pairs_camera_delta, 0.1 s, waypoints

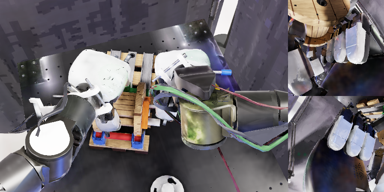R 40 21 664, -49 47 73, -10 80 -59, 10, tips 33 87 68, 33 51 73, 25 75 6, 39 75 -6, 52 74 -22. L -56 10 662, 37 34 86, 9 -94 33, 53, tips 22 -108 72, 21 -29 74, 23 -72 9, 39 -70 -3, 56 -67 -12. Camera 698, 0 -49 -87

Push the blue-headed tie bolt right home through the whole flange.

R: position x=-2 y=+1 z=+2 rotation rx=+0.2 ry=-0.6 rz=-0.1 grip=-10 thumb thumb_x=+0 thumb_y=+0 thumb_z=+0 index index_x=+0 index_y=+0 index_z=+0 | L: position x=-1 y=-1 z=+0 rotation rx=+0.0 ry=-0.1 rz=+0.1 grip=+6 thumb thumb_x=+0 thumb_y=+1 thumb_z=+0 index index_x=+0 index_y=+0 index_z=+0 middle middle_x=+0 middle_y=+0 middle_z=+0
